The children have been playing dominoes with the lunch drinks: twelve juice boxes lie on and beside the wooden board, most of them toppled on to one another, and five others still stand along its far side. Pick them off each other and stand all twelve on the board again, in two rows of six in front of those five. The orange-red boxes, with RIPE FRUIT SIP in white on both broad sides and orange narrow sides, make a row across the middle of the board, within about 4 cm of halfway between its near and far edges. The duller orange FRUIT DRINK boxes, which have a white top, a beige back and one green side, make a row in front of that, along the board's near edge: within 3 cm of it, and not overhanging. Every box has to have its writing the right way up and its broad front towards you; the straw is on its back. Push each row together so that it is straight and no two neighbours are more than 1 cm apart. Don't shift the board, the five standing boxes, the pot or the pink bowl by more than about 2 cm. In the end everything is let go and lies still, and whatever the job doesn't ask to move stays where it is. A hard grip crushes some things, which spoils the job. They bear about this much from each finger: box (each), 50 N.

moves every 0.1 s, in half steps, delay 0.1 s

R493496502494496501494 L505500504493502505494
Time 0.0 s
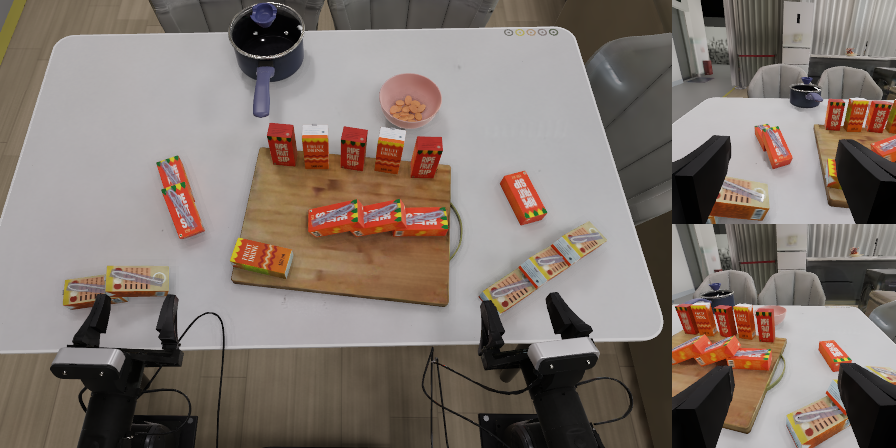C565 R561672298488513599599501512080 L425668300503506600600501497081

R487492503487494500494 L509500505487504513494
R458466517467480499489 L523494519468516533490
R429430530454466496489 L539484532453526552492
R392402551451452497489 L555482550445540568500
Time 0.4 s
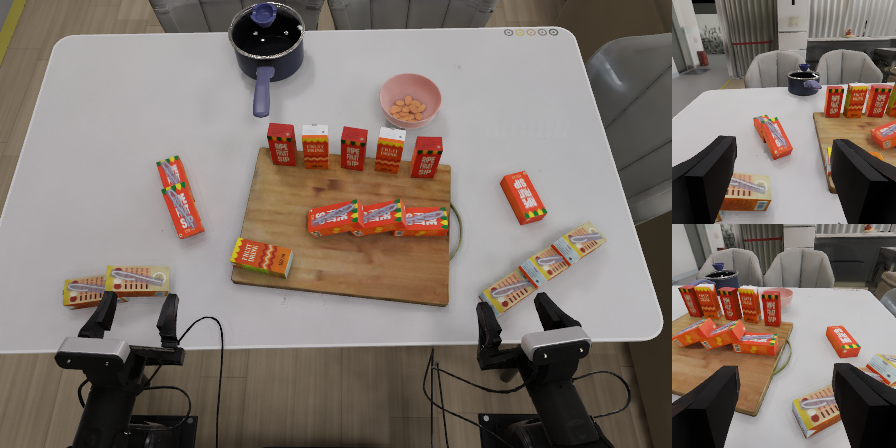C565 R558674299482528594598502518069 L427669301507518598599510491071

R377406560453450498489 L563486562441552579500
R405432547469462500492 L546494545460538555500
R396440542475458505500 L553504546463546552500
R378440545475452508500 L568512553457556556500
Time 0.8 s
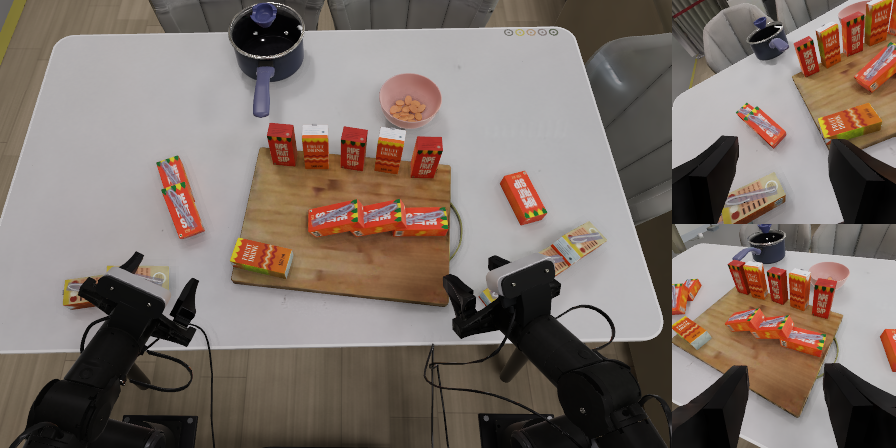C565 R541663307462551577591507541055 L436666309515550585584539462069

R378442542478454508500 L590528563450574565500
R391450530484460510500 L599542562447582565500
R432462511491474508500 L604568553446588560500
R460466498497484507500 L605584542445592555500
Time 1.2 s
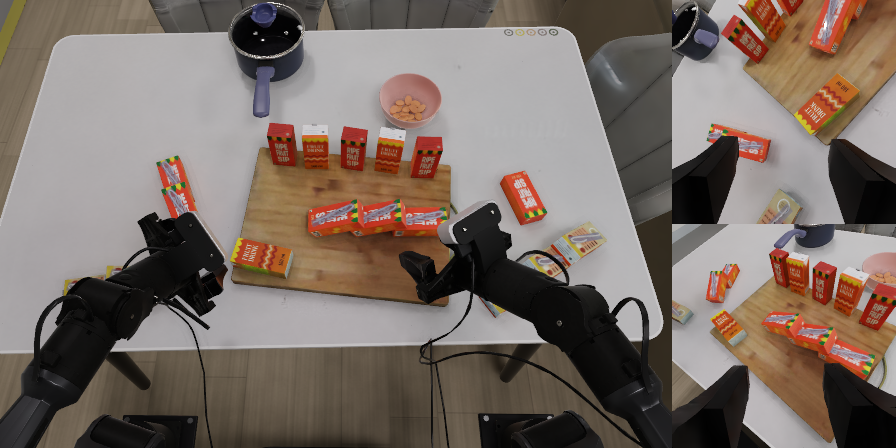C565 R525660314447561559581515557055 L449673321521578559545546423069

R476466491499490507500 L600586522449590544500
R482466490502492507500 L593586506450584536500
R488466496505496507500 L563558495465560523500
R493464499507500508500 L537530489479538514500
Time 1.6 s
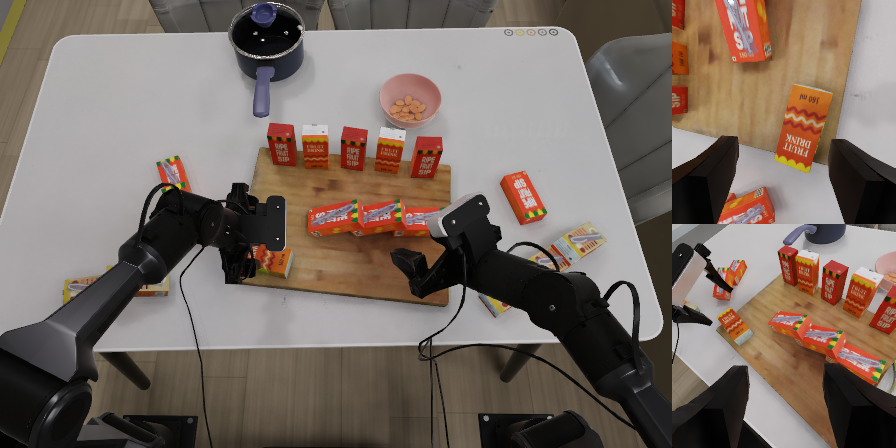C565 R523660315445562556579516560055 L464690329518595525491527404069

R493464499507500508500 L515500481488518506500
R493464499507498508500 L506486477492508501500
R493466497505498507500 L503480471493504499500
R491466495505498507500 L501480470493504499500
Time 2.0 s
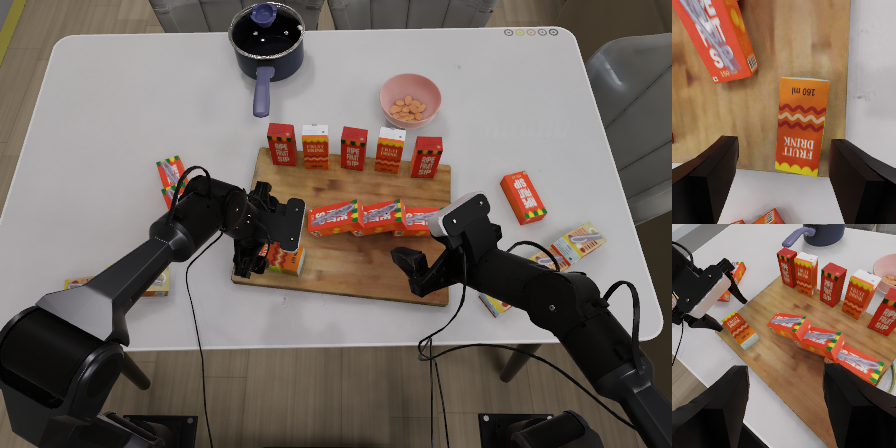C565 R523659315445562557579515559055 L467694331516597519480522405069

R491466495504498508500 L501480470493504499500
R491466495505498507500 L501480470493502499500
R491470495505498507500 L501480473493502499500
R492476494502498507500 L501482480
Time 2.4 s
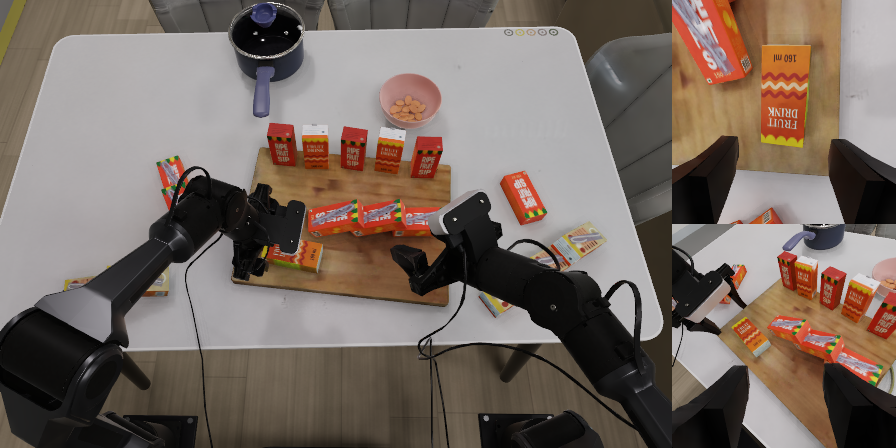C565 R522658316445560558579515560055 L467693329516597517479520404069

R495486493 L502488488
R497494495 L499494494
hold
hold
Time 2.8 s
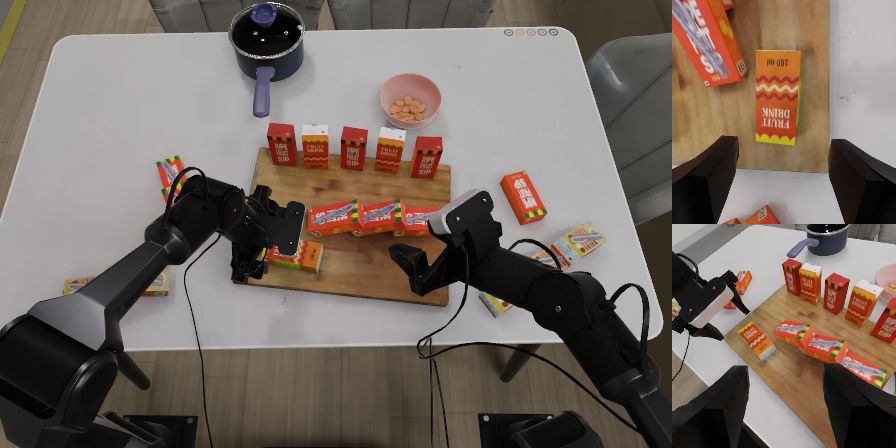C565 R522655315443559558578517560055 L467691328517597515479519404069

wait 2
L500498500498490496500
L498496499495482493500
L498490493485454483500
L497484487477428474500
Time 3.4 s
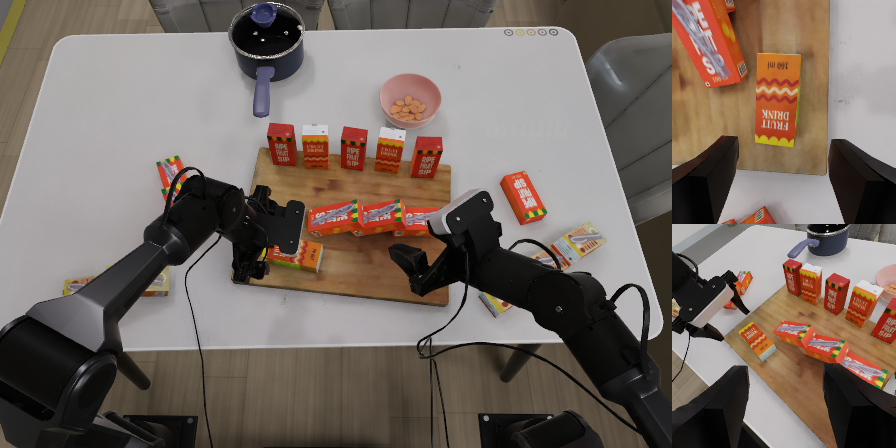C565 R521655315443558557578517560055 L468691327518597515483518403069

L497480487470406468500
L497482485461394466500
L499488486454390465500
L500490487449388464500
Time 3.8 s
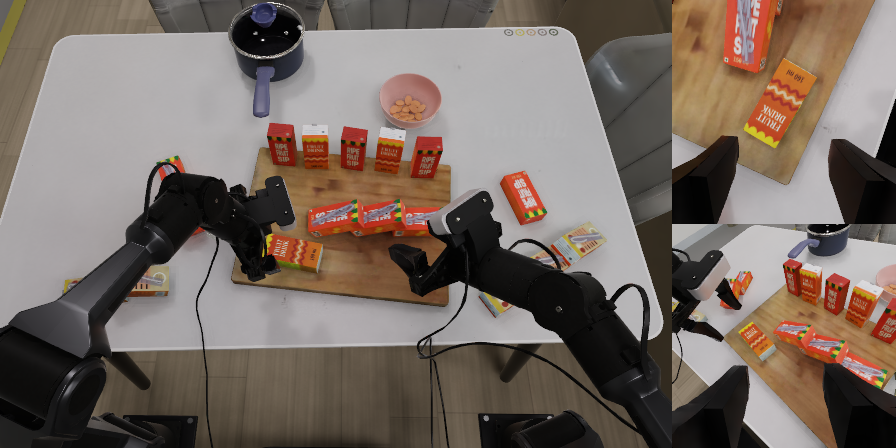C565 R521655315443558557578517560055 L469687326528595511534502406069

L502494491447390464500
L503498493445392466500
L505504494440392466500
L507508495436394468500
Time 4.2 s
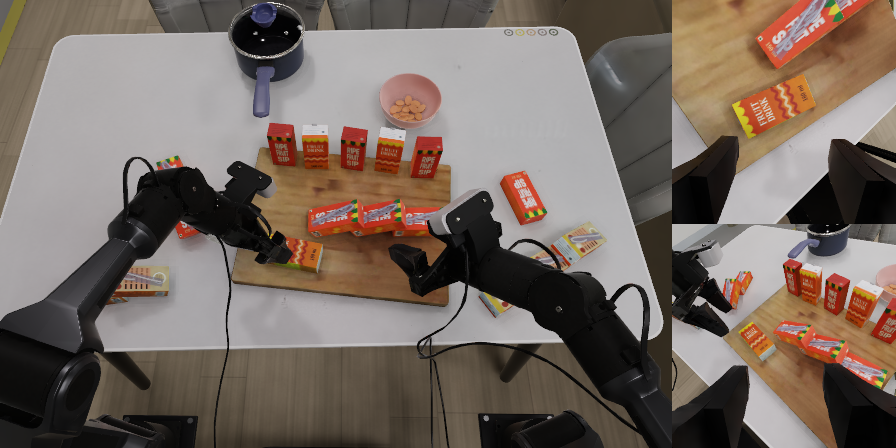C565 R521655315443558557578517560055 L469684326540592508579471446069

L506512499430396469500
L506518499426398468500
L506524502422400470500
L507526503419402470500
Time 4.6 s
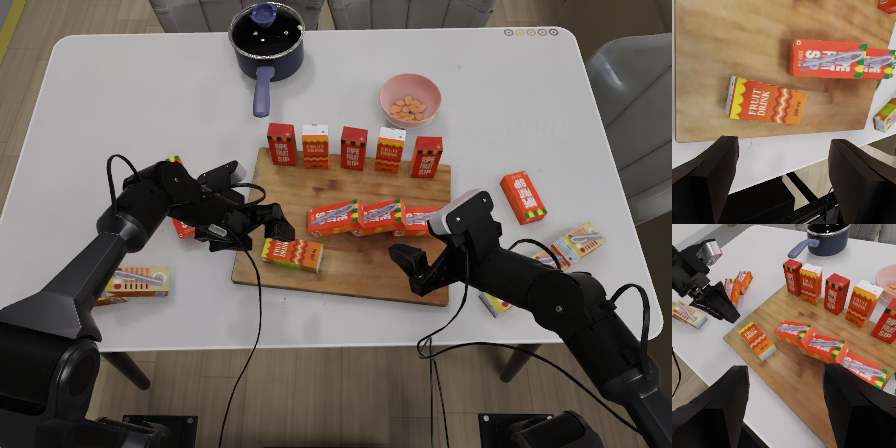C565 R521655315443558557578517560055 L470684328551586505585449510069

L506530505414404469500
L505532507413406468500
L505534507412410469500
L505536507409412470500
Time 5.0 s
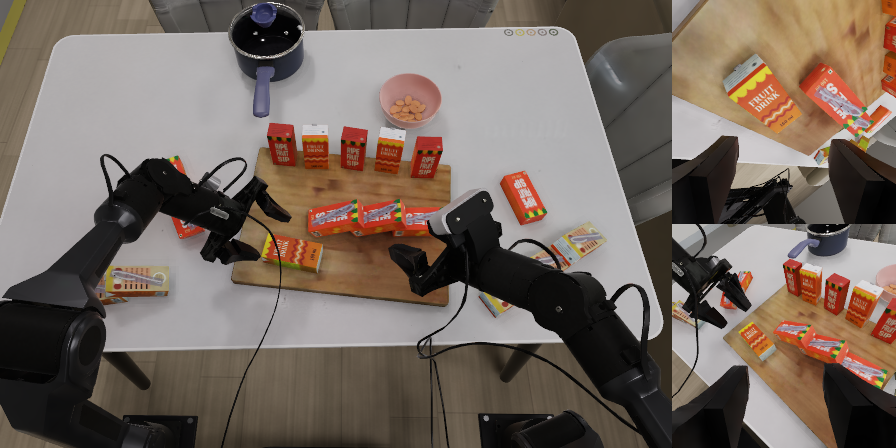C565 R521655315443558557578517560055 L469687332561579502556455570069

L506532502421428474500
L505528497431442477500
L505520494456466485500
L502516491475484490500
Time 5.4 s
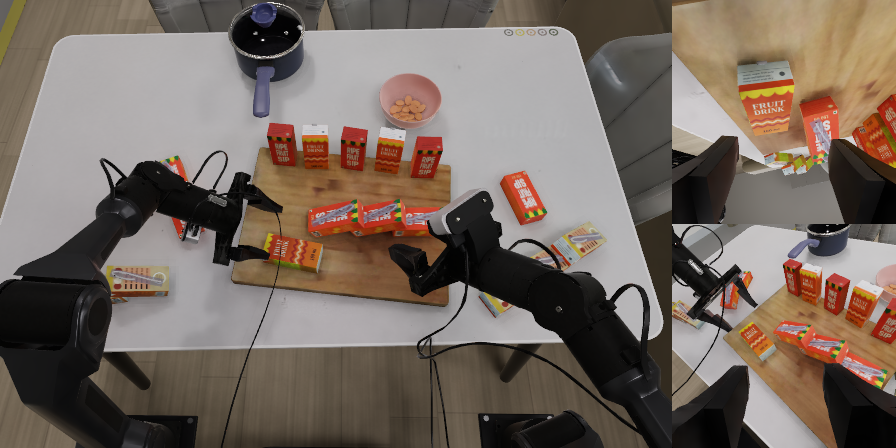C565 R521655315443558557578517560055 L469692335568573502519480596069

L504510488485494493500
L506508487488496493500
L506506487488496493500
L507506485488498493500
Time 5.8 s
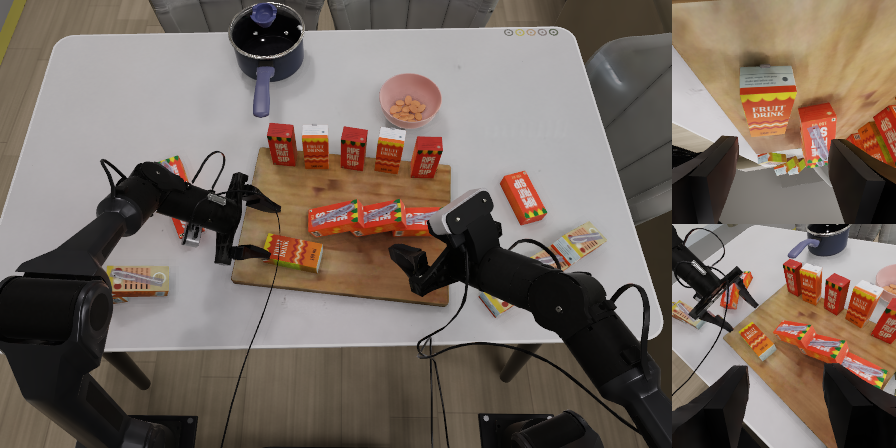C565 R521655315443558557578517560055 L468693335568573502515483597069

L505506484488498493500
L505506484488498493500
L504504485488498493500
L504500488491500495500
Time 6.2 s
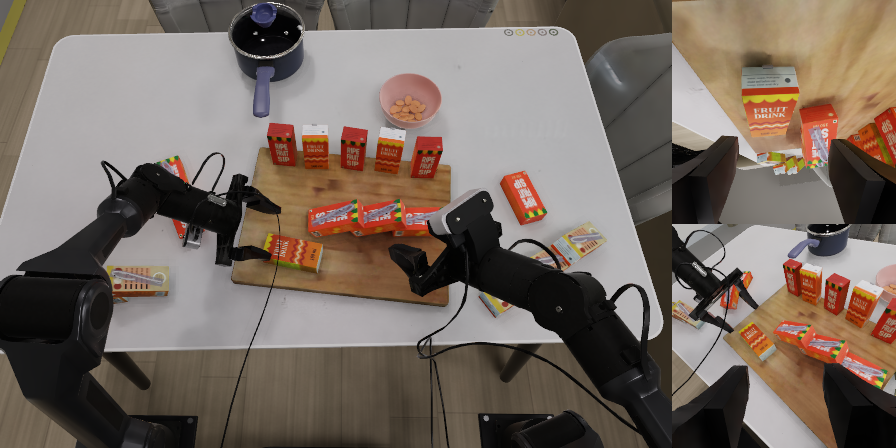C565 R521655315443558557578517560055 L469694335569572501514485598069

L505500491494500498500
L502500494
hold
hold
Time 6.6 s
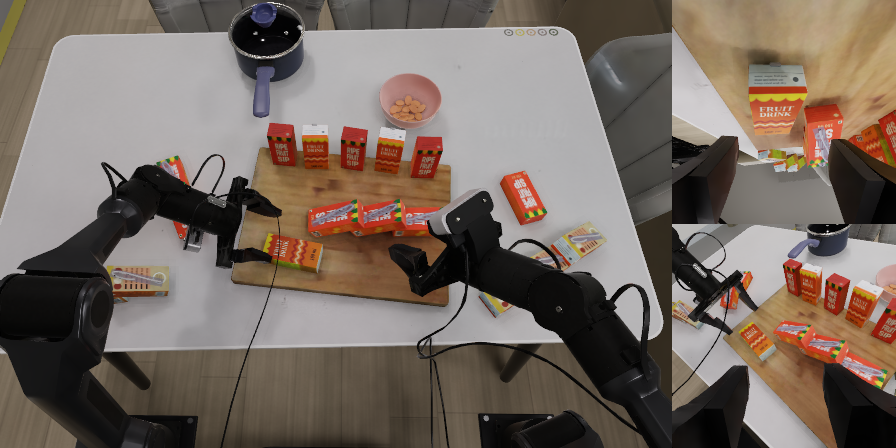C565 R521655315443558557578517560055 L469694334570571500513488598069

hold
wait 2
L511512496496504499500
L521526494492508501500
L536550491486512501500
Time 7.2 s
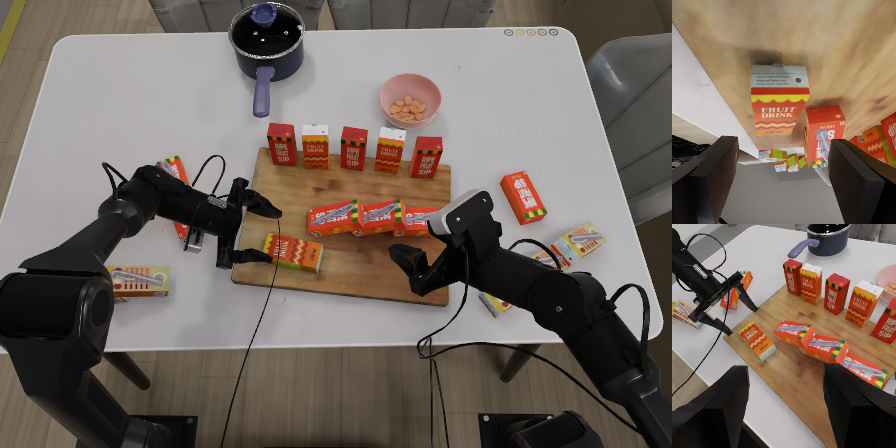C565 R521655315443558557578517560055 L469695333570571498513490599069

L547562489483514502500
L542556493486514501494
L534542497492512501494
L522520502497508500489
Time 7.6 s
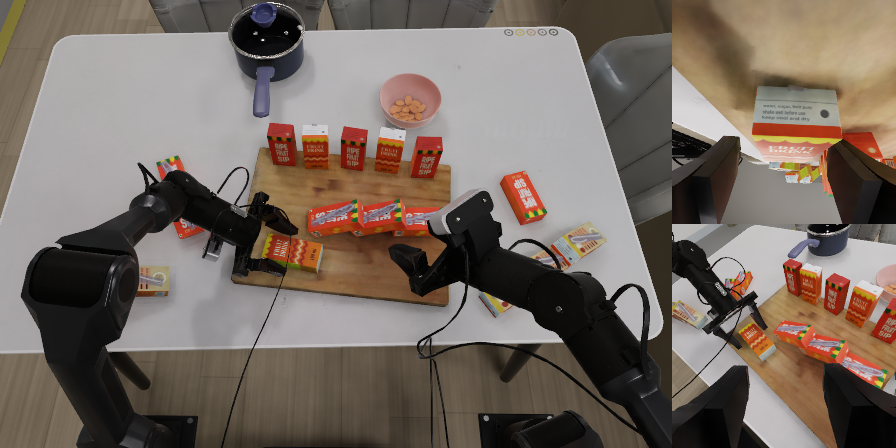C565 R521655315443558557578517560055 L475706331569571486520501598065

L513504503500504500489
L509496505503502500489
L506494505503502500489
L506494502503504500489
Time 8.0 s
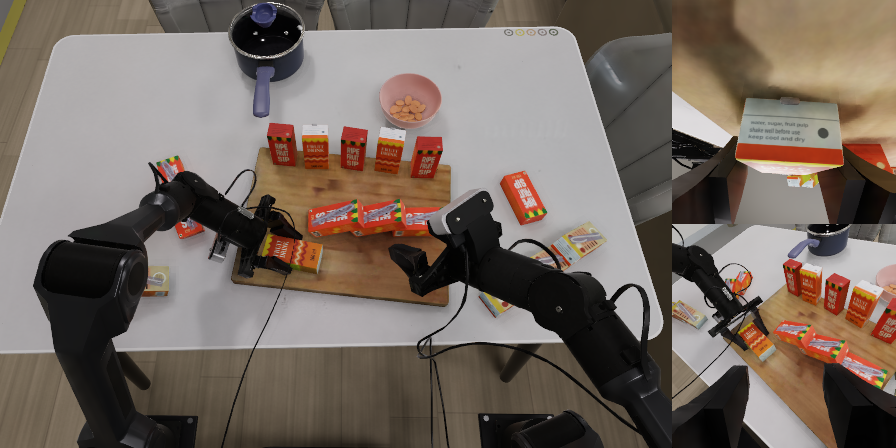C565 R521655315443558557578517560055 L477708331569570483521503598050

L506494502503504500489
L506478502507502498494
L506460499510500498494
L490440500520502504494
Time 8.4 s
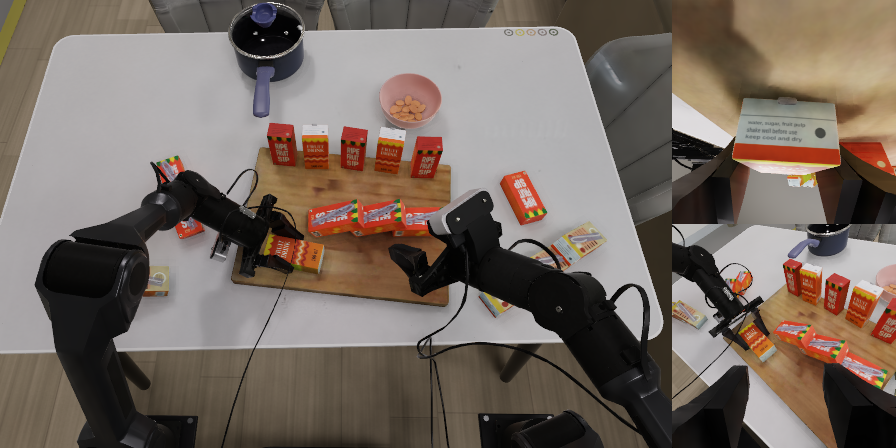C565 R521655315443558557578517560055 L478707331569570484521502598048

L474426497529504508505
L424434492542508531500
L378448491550510553500
L334456494552510573500
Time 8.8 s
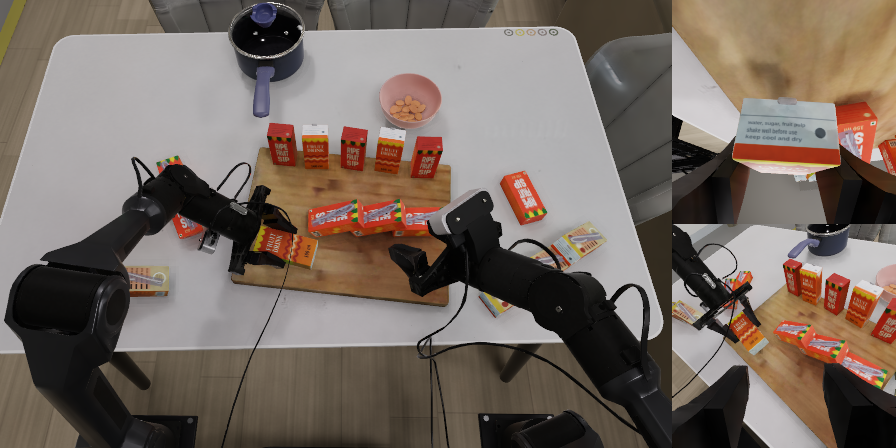C565 R521655315443558557578517560055 L472697329562578492527488596048

L308462501553508584500
L296460517549502589500
L291458532546496592500
L292448553544486592500
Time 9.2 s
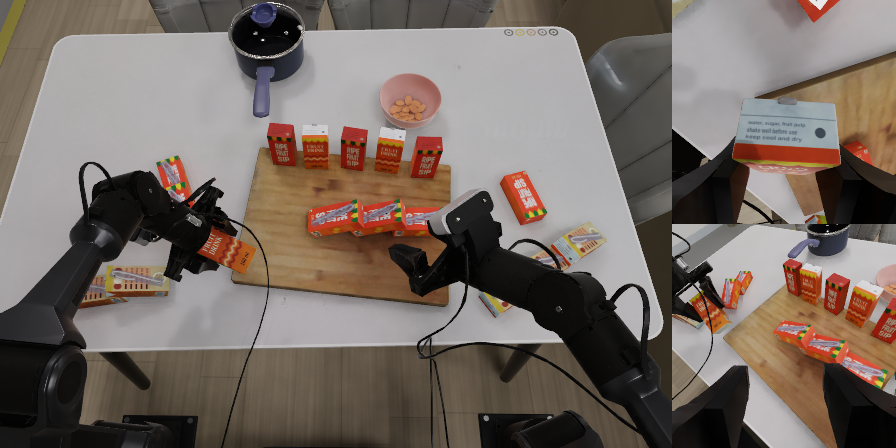C565 R521655315443558557578517560055 L444689327524597509541481589048

L294438570542480591500
L302434594542474588500
L310426614543470587500
L328436636543466584500
